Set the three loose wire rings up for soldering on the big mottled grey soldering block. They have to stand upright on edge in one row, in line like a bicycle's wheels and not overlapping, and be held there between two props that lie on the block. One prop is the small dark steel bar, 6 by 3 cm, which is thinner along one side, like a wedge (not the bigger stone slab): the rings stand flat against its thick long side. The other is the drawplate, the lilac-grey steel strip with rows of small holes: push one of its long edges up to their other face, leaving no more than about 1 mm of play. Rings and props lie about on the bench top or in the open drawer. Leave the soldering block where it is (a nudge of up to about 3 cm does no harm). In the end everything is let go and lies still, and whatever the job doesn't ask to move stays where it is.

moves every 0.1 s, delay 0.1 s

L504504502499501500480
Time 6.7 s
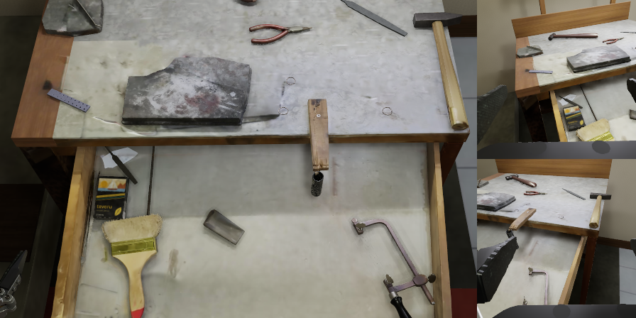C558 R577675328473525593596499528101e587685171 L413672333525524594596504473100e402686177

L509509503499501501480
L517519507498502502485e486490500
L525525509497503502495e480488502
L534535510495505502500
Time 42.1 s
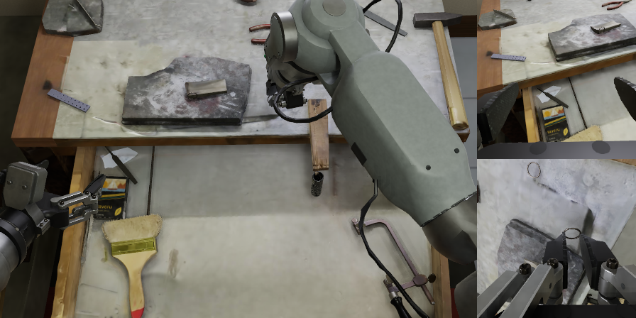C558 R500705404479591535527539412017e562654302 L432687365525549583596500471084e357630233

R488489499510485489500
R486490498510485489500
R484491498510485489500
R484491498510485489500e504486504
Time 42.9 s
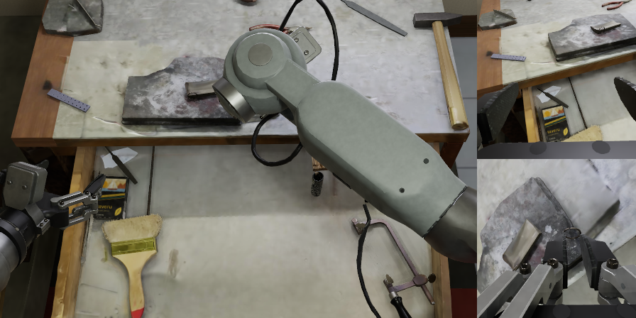C558 R492703403492585551570541442017e565647303 L432687365525549583596500471084e357630233

R484494498509485489500e501488503
R484493498509485489500e501487503
R484494498509485489500
R485495499509485489500
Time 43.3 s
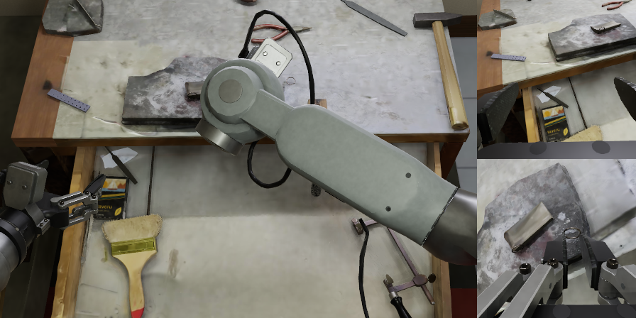C558 R487703403494580559586534463017e566644304 L432687365525549583596500471084e357630233

R485495499509485489500
R484495499509485489500
R484497501509485489500
R484498501509485489500
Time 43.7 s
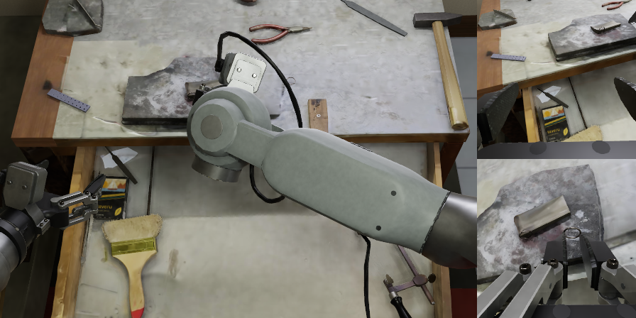C558 R483703404493573568596522486017e566642304 L432687365525549583596500471084e357630233

R486499502509486489500
R487499502508487490500
R490498501505491494500
R492497502505493495500
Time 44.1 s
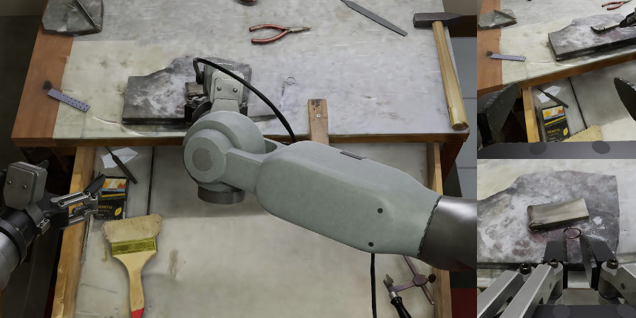C558 R480705405491568573600509503017e565641305 L432687365525549583596500471084e357630233

R492497504505492494500
R492499504505491494500e499502500
R495497504504495496500e500504499
R497499502502497498500
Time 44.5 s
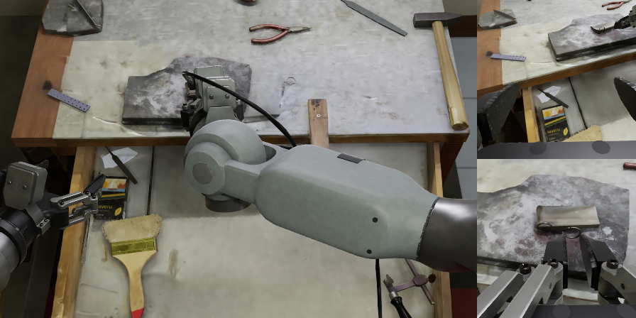C558 R478706407489564576599501513017e565641305 L432687365525549583596500471084e357630233

R496497503502496498500
R496497502502497498500
R499495502
R498494501
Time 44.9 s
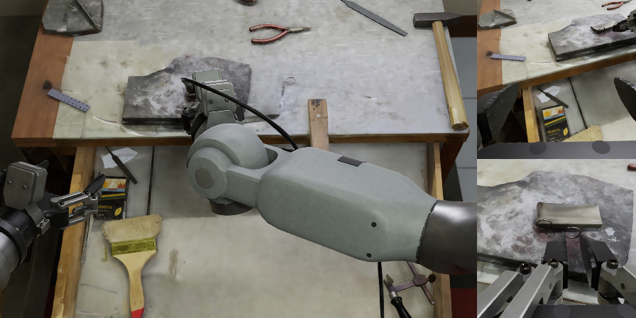C558 R478707408488563577599498516017e565641305 L432687365525549583596500471084e357630233

R497493501
R497494500
R497494500
R497495500
R497496500
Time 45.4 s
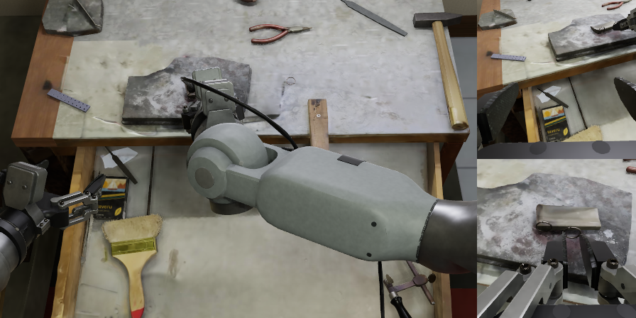C558 R478706408488563577599498516017e565641305 L432687365525549583596500471084e357630233

R498498500
hold
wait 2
R499502502
R499504504
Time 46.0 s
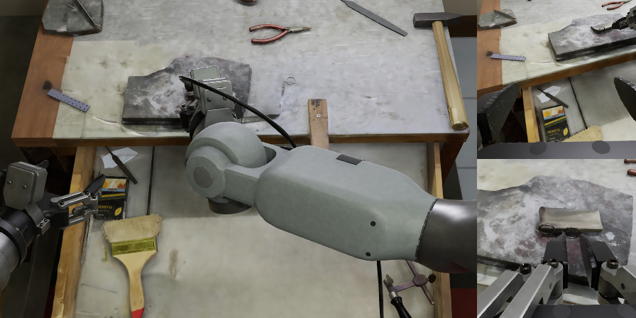C558 R477705408488562577599498516017e564641305 L432687365525549583596500471084e357630233

R500506505
R501508506
R501508505
R501508504
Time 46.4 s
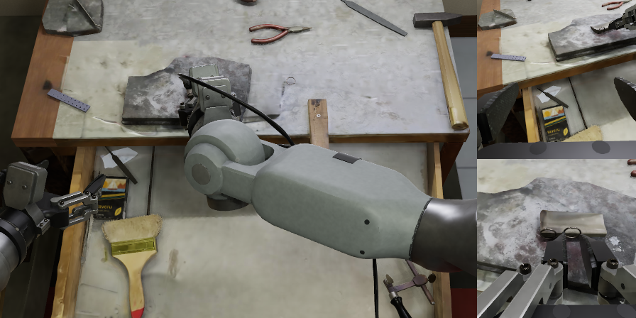C558 R476706410488562577599499517017e563642305 L432687365525549583596500471084e357630233

R501505502
R501504501
R501503500
R501503500
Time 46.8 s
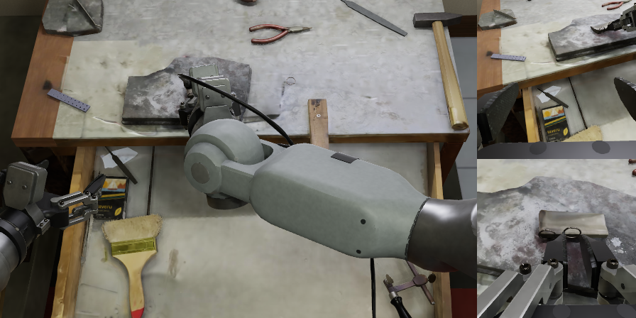C558 R476707411488562577599498516017e562642305 L432687365525549583596500471084e357630233

R501503500
R501503500
R501502500
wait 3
R501500500500500500514
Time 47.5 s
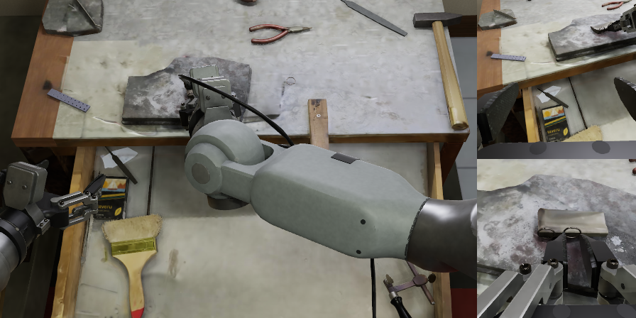C558 R476708411488562577599498516017e562642305 L432687365525549583596500471084e357630233

hold
hold
R500500500500500500494
R500500500500500500493
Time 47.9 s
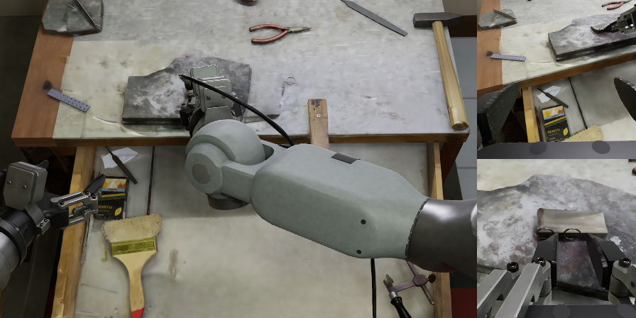C558 R477708411488562577599498516028e562642305 L432687365525549583596500471084e357630233

R500500500500500500493
hold
hold
hold
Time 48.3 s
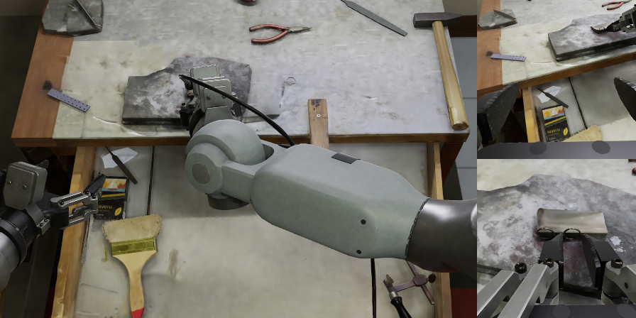C558 R477708411488562577599498516021e563642305 L432687365525549583596500471084e357630233

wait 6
R500498498
R501497496
R502493492498503503500
R502489489497505506500
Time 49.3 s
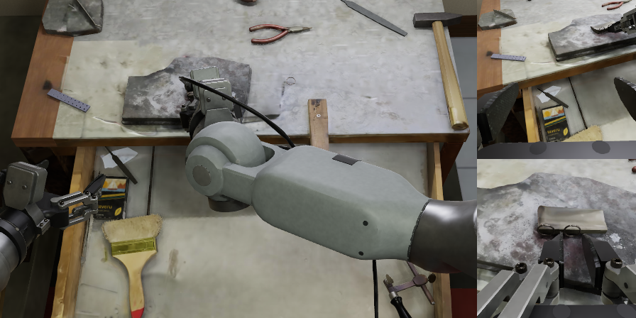C558 R477708409489564576599499515021e564642305 L432687365525549583596500471084e357630233

R505487494495510510500
R512489498493514513500
R515491504491518517508
R517494507490520519508e501517496
